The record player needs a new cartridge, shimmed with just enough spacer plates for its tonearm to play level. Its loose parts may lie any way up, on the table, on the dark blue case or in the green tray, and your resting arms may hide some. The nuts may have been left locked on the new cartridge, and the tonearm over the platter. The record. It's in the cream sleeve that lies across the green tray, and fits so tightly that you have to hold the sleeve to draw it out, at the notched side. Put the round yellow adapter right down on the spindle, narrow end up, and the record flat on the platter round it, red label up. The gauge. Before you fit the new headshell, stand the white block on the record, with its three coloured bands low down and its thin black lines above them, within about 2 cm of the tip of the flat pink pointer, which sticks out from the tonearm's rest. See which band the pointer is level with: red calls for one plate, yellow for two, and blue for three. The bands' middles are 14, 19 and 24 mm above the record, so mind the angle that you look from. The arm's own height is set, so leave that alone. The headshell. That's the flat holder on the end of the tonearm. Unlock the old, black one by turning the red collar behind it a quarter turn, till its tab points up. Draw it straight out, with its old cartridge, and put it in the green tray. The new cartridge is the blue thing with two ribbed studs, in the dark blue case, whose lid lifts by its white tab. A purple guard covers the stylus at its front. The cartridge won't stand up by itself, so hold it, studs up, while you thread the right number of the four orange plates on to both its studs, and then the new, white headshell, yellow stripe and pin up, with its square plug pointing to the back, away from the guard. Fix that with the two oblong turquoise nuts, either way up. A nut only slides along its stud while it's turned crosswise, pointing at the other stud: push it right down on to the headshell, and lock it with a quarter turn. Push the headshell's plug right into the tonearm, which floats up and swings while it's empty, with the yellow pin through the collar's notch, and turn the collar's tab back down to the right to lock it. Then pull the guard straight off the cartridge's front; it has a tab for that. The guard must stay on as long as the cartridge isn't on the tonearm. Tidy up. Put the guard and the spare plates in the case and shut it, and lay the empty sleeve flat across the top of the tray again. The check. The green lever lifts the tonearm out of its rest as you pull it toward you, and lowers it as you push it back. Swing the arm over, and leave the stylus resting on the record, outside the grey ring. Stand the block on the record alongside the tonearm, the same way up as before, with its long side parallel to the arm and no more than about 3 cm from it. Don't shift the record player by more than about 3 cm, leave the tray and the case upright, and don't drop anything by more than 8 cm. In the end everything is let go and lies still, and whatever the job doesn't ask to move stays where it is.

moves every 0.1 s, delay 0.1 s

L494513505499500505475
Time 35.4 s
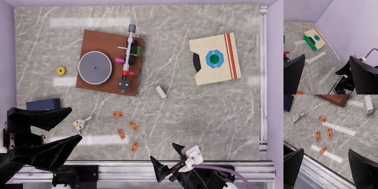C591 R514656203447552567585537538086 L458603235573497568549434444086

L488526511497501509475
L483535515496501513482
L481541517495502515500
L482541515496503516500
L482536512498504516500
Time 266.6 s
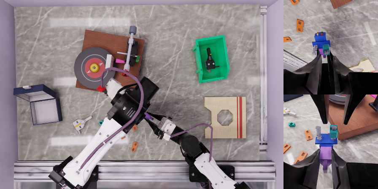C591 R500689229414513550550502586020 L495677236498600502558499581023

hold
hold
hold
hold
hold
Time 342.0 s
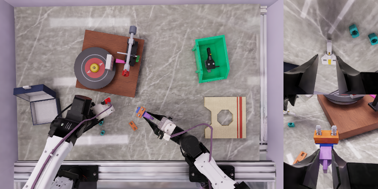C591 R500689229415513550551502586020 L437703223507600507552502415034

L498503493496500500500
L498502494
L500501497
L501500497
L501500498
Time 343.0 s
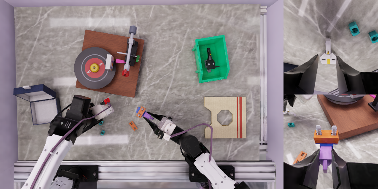C591 R500689229415513550551502586020 L436704222507600504552500415034

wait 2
L501505500
L501509501
L501509501
L502510503
L503508506
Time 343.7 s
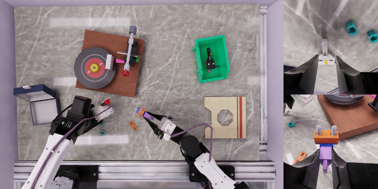C591 R500689229415513550551502586020 L436707220506600501552497415034

L503509507503499499500
L503508507503499499500
L502508506
L503508507
L503507507
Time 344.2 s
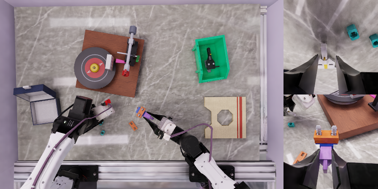C591 R500689229415513550551502586020 L436709220506600501552497415034

L503505507
L502503506
L502501506
L502500505
L502500505
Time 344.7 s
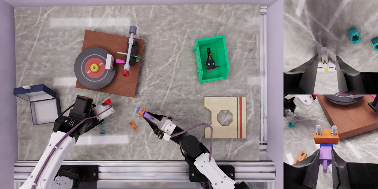C591 R500689229415513550551502586020 L436711220507600501552498415034

L502500505
L502500505
L502500503
L501500502
hold
hold
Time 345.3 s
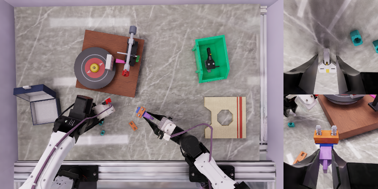C591 R500689229415513550551502586020 L437711222507600503552499415034

L500500500500500500467
L500500500500500500467
L500500500500500501478
L500500500500500501492
L500500500500500501492
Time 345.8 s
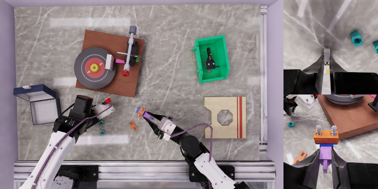C591 R500689229415513550551502586020 L437711222507600504552499415009

L499500500500500501492
L499491499
L499482500
L499474500
L500466502
L500469504
